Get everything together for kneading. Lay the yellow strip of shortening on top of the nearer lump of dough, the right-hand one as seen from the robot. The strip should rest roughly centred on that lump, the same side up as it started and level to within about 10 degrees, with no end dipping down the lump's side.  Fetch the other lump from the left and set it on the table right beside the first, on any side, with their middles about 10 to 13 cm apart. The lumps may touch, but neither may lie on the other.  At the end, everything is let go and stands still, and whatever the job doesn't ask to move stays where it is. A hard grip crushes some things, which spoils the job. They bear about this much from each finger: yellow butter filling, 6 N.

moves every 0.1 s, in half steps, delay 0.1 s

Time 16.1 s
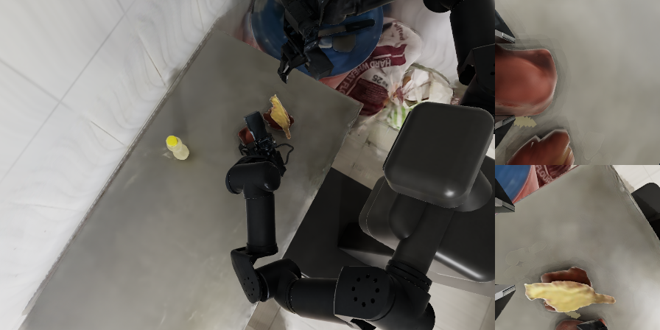C578 R539723368508599485412500453074e617657391 L507757325477584548591501542074e522706222

hold
L499498503500500500504
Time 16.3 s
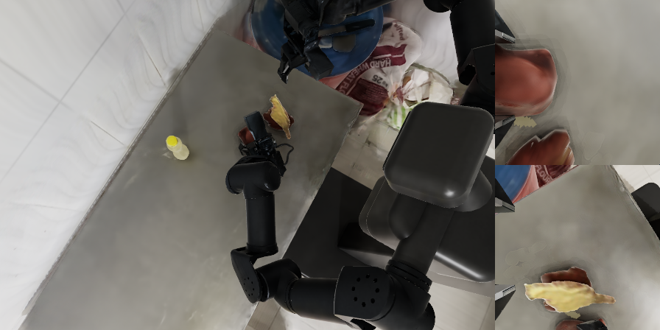C578 R539723368508599485411500453074e617657391 L507757325477584548591501542074e522706222

hold
L500498500500500500490
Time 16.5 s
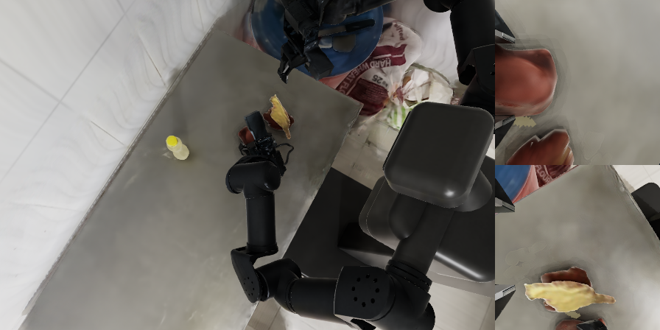C578 R539723368508599485411500454074e617656392 L507757326477584548591501542074e522706223

hold
L500500500500500500504
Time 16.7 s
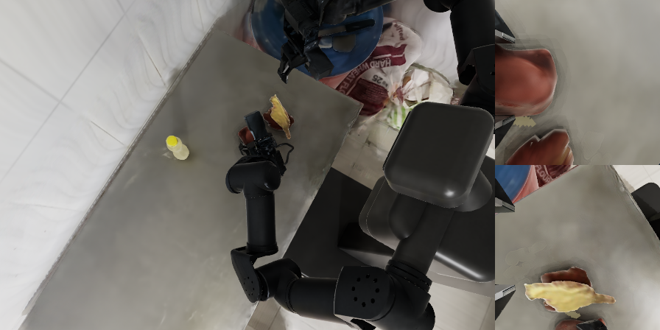C578 R539723368508599485411500454074e617656392 L507757326477584548591501542074e522706223

L500500500500500500528
L500500500500500500527
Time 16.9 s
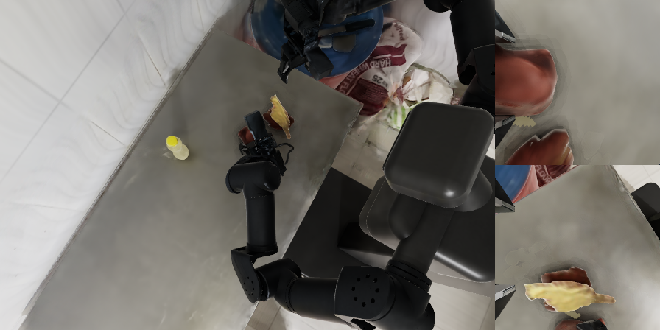C578 R539723368508599485411500454074e617656392 L507757326477584548591501542077e522706223

L500500500500500500520
L500500500500500500506
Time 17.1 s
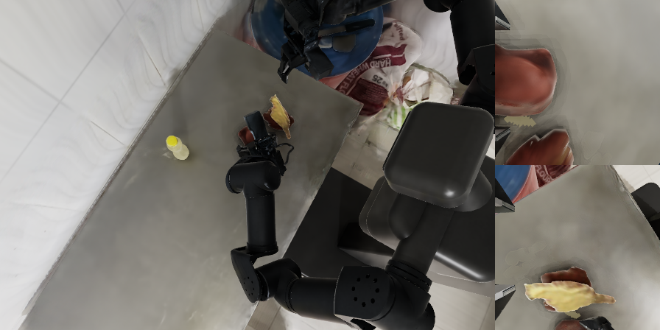C578 R539723368508599485411500454074e617656392 L507757326477584548591501542096e522706223

hold
hold
